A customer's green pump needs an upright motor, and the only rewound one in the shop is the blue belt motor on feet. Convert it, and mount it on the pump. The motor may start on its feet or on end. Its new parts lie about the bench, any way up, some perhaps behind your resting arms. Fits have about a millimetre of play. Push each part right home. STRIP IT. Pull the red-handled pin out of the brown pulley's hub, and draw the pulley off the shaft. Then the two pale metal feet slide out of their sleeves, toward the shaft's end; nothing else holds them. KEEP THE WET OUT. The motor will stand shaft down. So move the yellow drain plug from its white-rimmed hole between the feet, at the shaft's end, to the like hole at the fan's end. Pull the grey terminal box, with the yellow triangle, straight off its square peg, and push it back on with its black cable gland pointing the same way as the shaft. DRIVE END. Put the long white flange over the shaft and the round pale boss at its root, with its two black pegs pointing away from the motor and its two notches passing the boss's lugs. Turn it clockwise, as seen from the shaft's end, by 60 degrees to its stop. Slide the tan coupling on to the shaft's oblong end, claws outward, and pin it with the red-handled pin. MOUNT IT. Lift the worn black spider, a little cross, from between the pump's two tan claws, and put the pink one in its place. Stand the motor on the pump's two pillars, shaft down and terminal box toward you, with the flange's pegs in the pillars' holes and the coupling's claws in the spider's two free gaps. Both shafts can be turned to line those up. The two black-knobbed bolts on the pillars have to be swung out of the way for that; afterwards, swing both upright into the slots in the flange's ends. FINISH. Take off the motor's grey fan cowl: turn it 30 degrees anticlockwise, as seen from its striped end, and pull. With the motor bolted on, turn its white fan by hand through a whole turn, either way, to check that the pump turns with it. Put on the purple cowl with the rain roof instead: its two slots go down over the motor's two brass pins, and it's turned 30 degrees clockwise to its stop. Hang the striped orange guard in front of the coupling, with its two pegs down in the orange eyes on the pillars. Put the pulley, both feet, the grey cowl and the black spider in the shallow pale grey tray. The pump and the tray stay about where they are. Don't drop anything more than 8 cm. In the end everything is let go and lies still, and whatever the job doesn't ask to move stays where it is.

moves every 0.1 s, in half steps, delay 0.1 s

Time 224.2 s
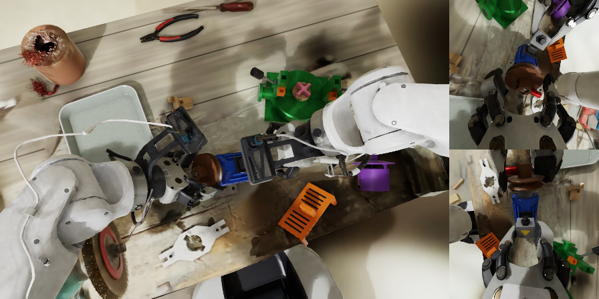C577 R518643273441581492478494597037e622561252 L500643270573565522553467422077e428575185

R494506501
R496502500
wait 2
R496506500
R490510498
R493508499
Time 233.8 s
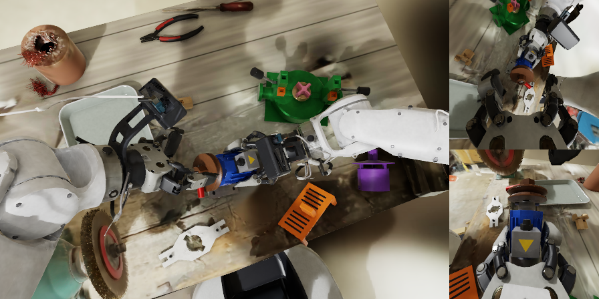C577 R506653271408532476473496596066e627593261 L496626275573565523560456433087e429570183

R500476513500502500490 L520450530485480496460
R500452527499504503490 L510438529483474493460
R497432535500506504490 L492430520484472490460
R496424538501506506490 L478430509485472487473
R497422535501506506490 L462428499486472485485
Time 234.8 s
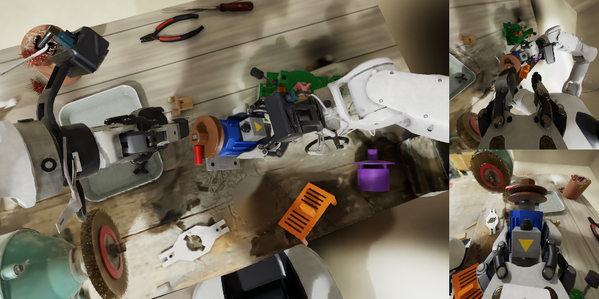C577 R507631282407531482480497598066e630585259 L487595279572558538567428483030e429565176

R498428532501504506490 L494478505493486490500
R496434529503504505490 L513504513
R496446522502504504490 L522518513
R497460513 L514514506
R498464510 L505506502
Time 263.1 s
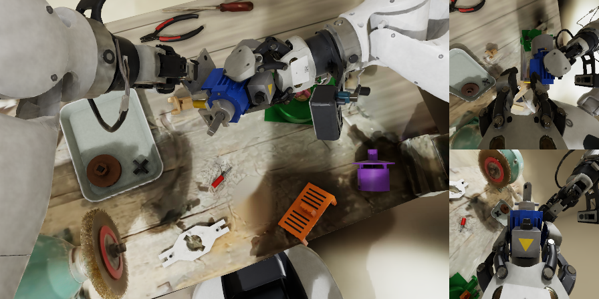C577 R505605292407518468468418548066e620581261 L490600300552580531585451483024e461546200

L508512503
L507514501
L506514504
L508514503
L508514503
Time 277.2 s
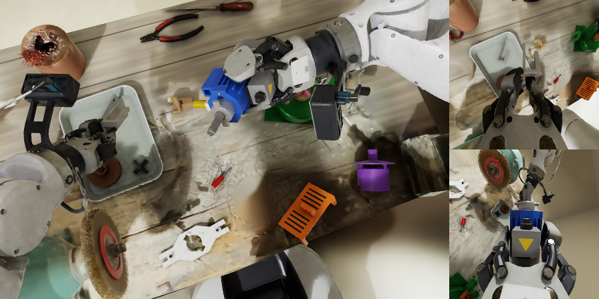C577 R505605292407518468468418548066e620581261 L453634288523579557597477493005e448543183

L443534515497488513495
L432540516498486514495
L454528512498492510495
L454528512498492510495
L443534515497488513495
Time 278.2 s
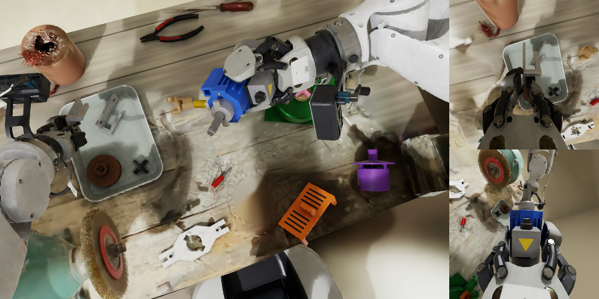C577 R505605292407518468468418548066e620581261 L430649295498582557599496509005e449550194

L479528504
L487522502
L494522501e504508513
L496520500e506506513
L495518498
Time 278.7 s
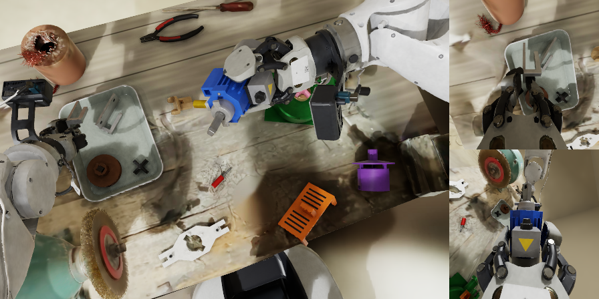C577 R505605292407518468468418548066e620581261 L428655295496582556599497510005e449554198

L495514498
L496516500
L496516500
L496510500
L496504500
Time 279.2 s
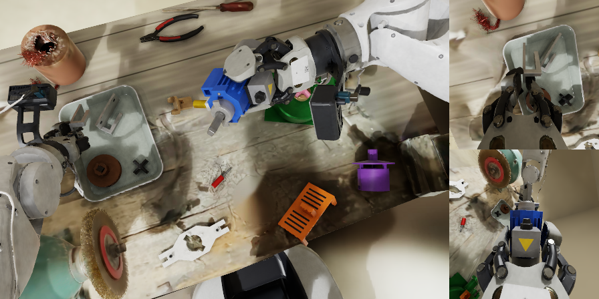C577 R505605292407518468468418548066e620581261 L428659295496583556599497510005e449556200

L496500502
L496500502501498502517
L496500502501498502517
L500500500500500500514
hold
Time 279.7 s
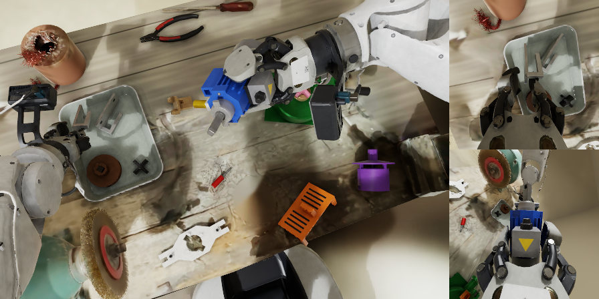C577 R505605292407518468468418548066e620581261 L427659295495582556599498511019e449556200

hold
hold
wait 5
L498510492496500500500
L501522484491500500500
L501518488493500499500
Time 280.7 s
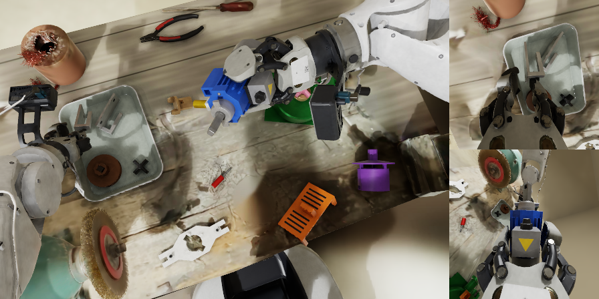C577 R505605292407518468468418548066e620581261 L427660294496583555599498511021e449556200

L501514488495500498500
L500512487493500499500
L501516484491498500500
L500510491
L500506491496500500500
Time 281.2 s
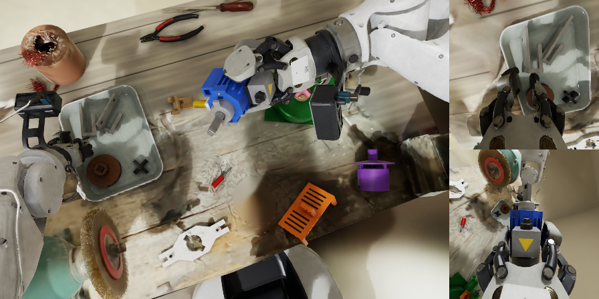C577 R505605292407518468468418548066e620581261 L428664291496587550599498511021e449557201

L502504486495500498500
L502504486493500499500
L502502486493500499500
L502500490
L501498497
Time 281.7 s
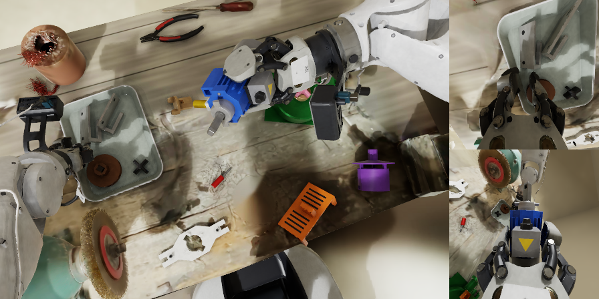C577 R505605292407518468468418548066e620581261 L428665288497589545599498511021e450556200

hold
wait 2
R496494496496498500490 L504472491500502500500
R492486493490498503490 L507442487502504499500
R488482490487496506490 L506424490504506500500
R487482488485494505490 L520436504513516498500
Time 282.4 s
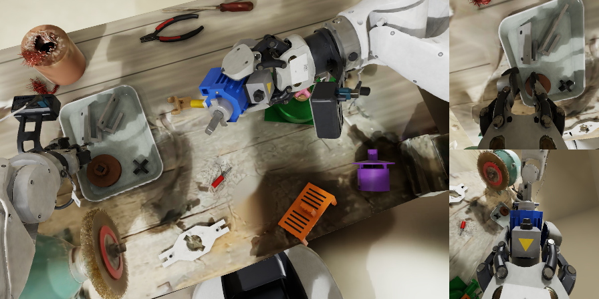C577 R504603291407515466469420551066e619581261 L429658286498589545600497509021e450552197

R487480487482494504490 L535446516518526496500
R487478487481494507490 L540452522522530496507
R487478487481492507490 L539450525523530497507
R485480487480492505490 L541452524523530497500
R484478486481492507490 L542452526525528496500
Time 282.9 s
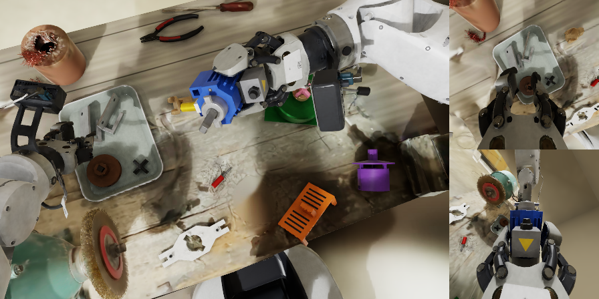C577 R501597288409504460470427561066e615583262 L438644291513580559599496484027e449547190

R486478485481492507490 L540452522525528496500
R487478487482490504490 L540452522526528498500
R491488491490494503490 L538452519529528499500
R495498498 L540452513528528497500
L538452508526526498500
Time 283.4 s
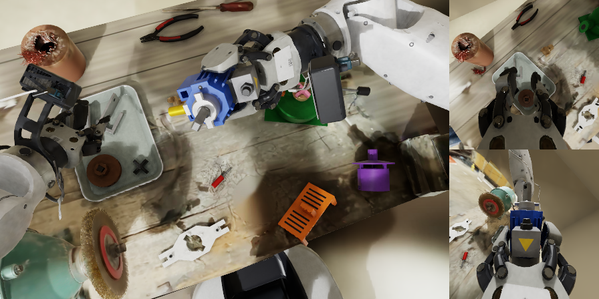C577 R498592285411495454469434568066e610585263 L449632296531565570591502458027e446547186

L535452507527526500500
L534452501527528500500
L532452497527528500500
L528450493527526500500
L527450491527526500500
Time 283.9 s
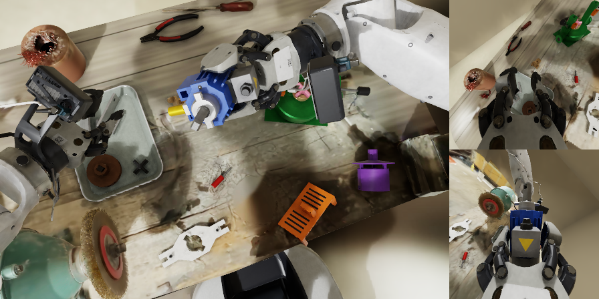C577 R497592286411495455469434568066e610585263 L459620295549548573577516438027e441549182

L524450486526528498500
L521452480526528498500
L519456475527526500500
L520456472527526500500
L518454469526526498500
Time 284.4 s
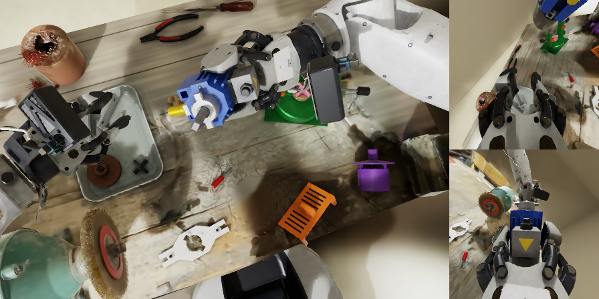C577 R497592285411495454469434568066e610585263 L466608289567532567559532426027e436553177

Re497488499 L517454467528526497500
Re496488497 L516454465528526497500
L516456465528526497500
R500496500 L517456467530524496500
R500496500 L517462471527520495500
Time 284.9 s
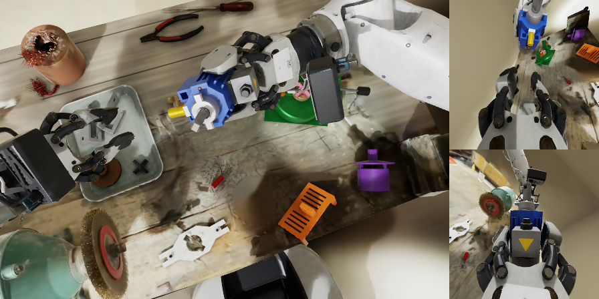C577 R497593285411495454469434568066e609584262 L471597279583516554540551424027e433556174

L513474482518512496500
L518486496510506497500
L523492502506506499500
L526494503504506500500
L522496504504504498500
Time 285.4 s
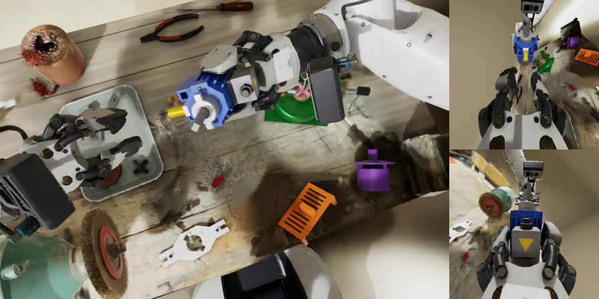C577 R497592285411495454469434568066e609584262 L476592276588508547534560427027e432558174

L517496503
L516500501502502499500
L514498502504502500500
L515498504
L517498503502504499500
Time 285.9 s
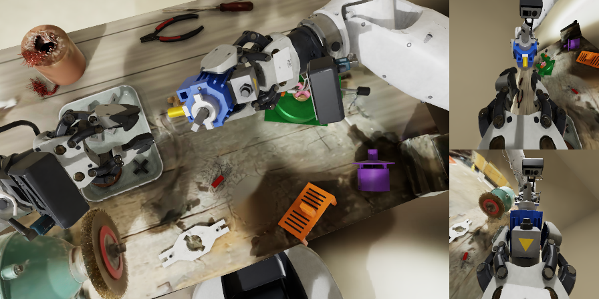C577 R497592285411495454469434568066e609584262 L480590277589505546533561429027e432558176

L512500501e494510501
Le492510497
hold
hold
hold
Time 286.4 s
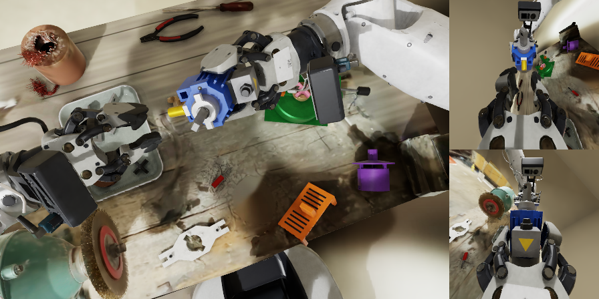C577 R497592285411495454469434568066e609584262 L482590277589505544532562428027e432559176

L510502506
L520502513
L526502512500498500500
L516504505
L514502502
L516500505
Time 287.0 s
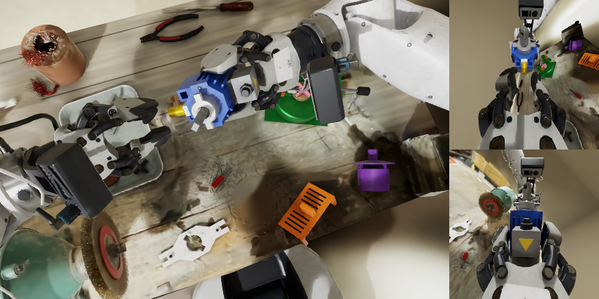C577 R497592285411495454469434568066e609584262 L485591279589505546534562429027e433558178

L519500506
L516502505
L516502505501500497500
L513504504
L510504502500500500472
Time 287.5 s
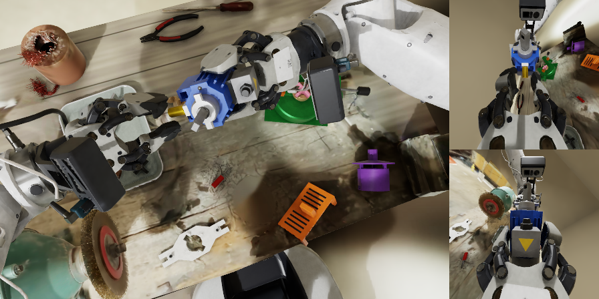C577 R497592285411495454469434568066e609584262 L488591281588504546534562430027e433558179

L504502500498500501472
L504500498500502500484
L504498498500502500490
L504498500500500500490
L504498500500500500490
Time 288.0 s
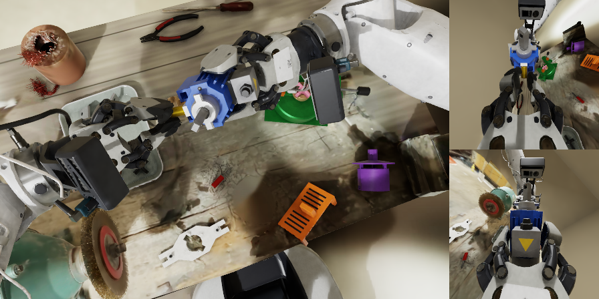C577 R497592285411495454469434568066e609584262 L488591281588504546534562429011e433558179

hold
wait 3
L486506498
L469514496
L464526505
R502500504 L465534515
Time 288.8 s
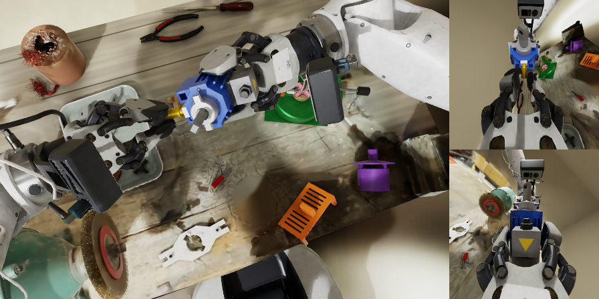C577 R497592285411495454469434568066e609584262 L486592280589504546534562429011e433559180

L485538528
L500536531
L508530530
L505526524
L503516514
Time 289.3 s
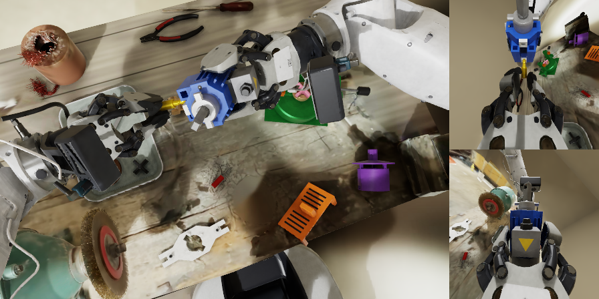C577 R497592286411495455469434568066e609584262 L484600286589504546534562429011e434563187

L504512512
L505508511
L506510513
L504510512
L505510511
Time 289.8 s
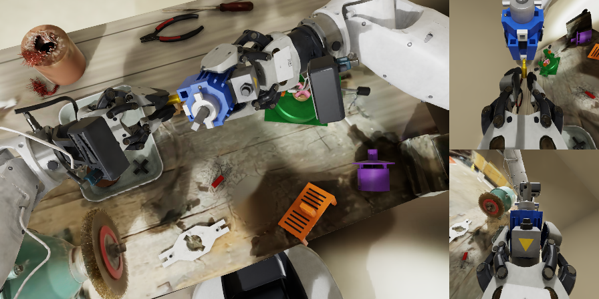C577 R497592285411495454469434568066e609584262 L486603289589504546534562429011e436565191

L505510511
L504508512
L499506507
L499504503e494508496
hold
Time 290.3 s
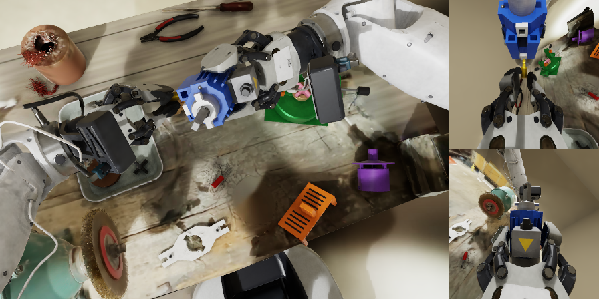C577 R497592285411495454469434568066e609584262 L487604291589504546534562429011e436566193

L496500500
L496502500
L496502500
L496502500
L496502500
L496502500
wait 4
L503500501
L505498502
L511496504
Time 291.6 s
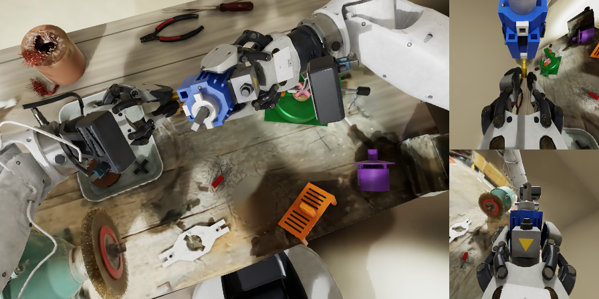C577 R497592285411495454469434568066e609584262 L487604291589504546534562429011e436567192

L514494502
L516494501
L512494501
L507496501
L504498500
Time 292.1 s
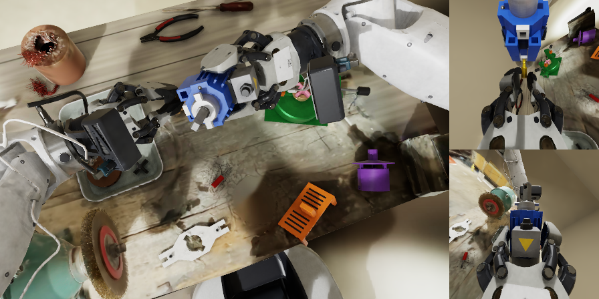C577 R497592285411495454469434568066e609584262 L488604292588504547534562429011e436566193

L504498500
L504498500
L504498500
L504498500
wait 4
L507496501
L513494500
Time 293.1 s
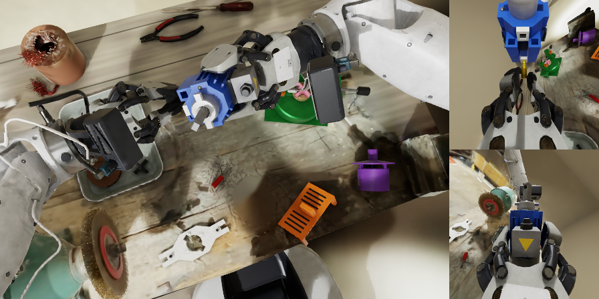C577 R497592285411495454469434568066e609584262 L489603292588504546534562429011e436566193

L516492501
L513492500
L513492500
L513492500
L512494501
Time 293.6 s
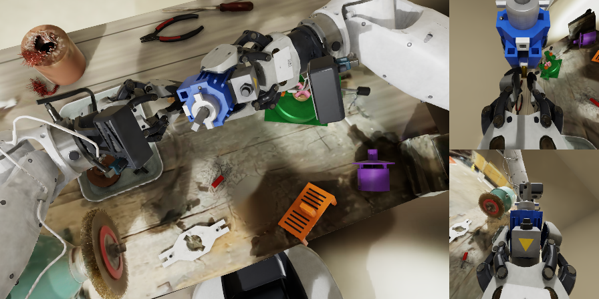C577 R497592285411495454469434568066e609584262 L492602292588504547534562429011e437565193

L509496500
L506496499
L506496499
L506496499
L506496499
L506496499
L505496497
L505496497
L505496497
L505496497
L505496497
L505496497
L505496497
L505496497501502497518
L505496497501502497518
L504496498501502497514
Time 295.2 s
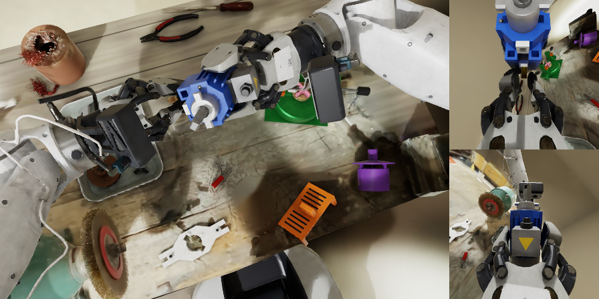C577 R498592286411494454469434568066e609584262 L493602292588504547534562429018e437565193

hold
hold
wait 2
L477496485500500500500
L451496469498498501500
L432498463
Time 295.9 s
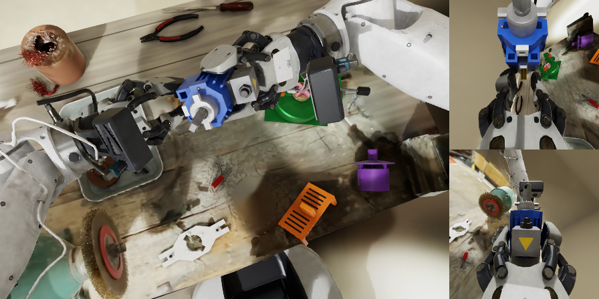C577 R497592285411495454469434568066e609584262 L491601290589503545534562429026e436564190

R504498503 L450494449490488512500
R504498503 L473488437483478520500
R502498504 L491480451490486512500
R502498504 L503490452488488513500
R502498504 L504506446480480519500
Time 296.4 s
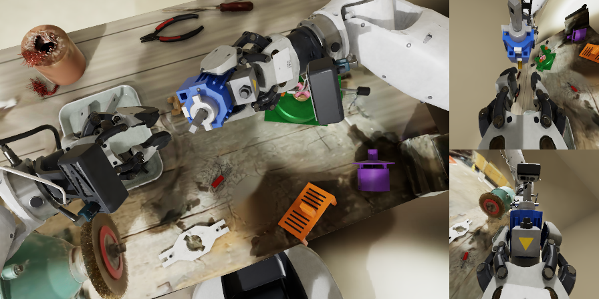C577 R497592285411495454469434568066e610584262 L483599279582517554536559427026e431558172

R498504505504510503490 L518512437479480521540
R493512508507518505490 L526530440478484522540
R496512504507518505490 L529546447477486521537
R495508503507516505490 L529552454479488520518
R496504502504512504490 L523544466483492515507
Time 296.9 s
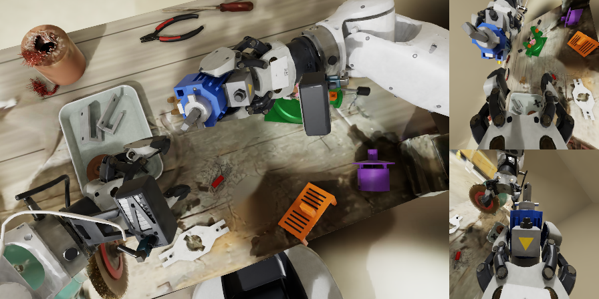C577 R496596287407495464478430568066e614585262 L489607266568543560537550422071e433551156

R496502502504510504490 L523548470483492515500
R495504503507512505490 L523558470481490516500
R496506504506514504490 L527560469481494516500
R495506503506514504490 L527560469481492516500
R495506503506514504490 L527564469481492516500
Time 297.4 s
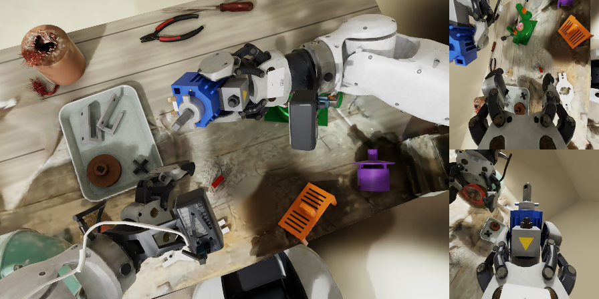C577 R494599288403494475488426566066e619585262 L495619260556560557537543418075e439544156

R496506502506512504490 L529566468481492516500
R497508504506512504490 L527566469479492517500
R496510504508514503490 L527568464478492518500
R495512503507514501490 L524560468480492514500
R495512503507514501490 L521562465477492516500
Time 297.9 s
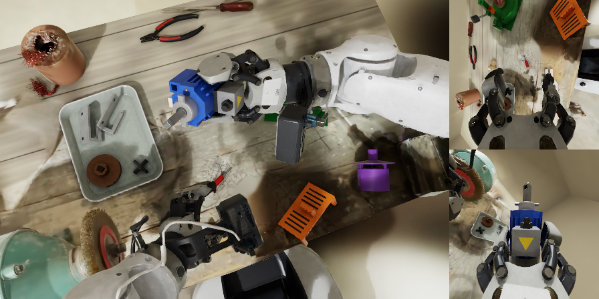C577 R492601289401493487498422562066e622586261 L502635253542576550539535415075e448537164

R494514505510516502490 L516566461474490520500
R497510504505512502490 L510546470480494514500
R496512502505512502490 L501540470478494513500
R493514508510518502490 L491544469473490518500
R491518504511520499490 L476536465469492518500
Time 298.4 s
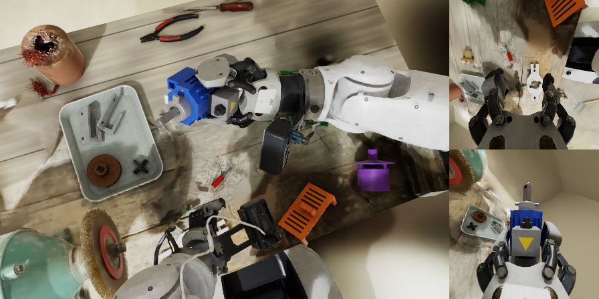C577 R491604291400492500507418556066e623586261 L505647245527589536542522412075e457533174

R492518502511520499490 L462524465466492517500
R496508500507512501490 L448516472467490514500
L445516474469490513500
L459510485480492510500
L477520494491496504500
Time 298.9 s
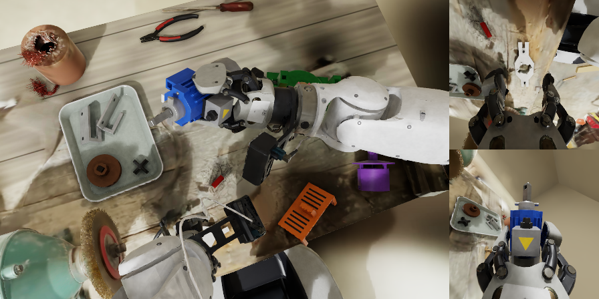C577 R489607292401492510512415551066e624586261 L496653237514598511546503411075e464532180

L487532496
L488534495495498503500
L490528494495498503500
L491522496
L492520497
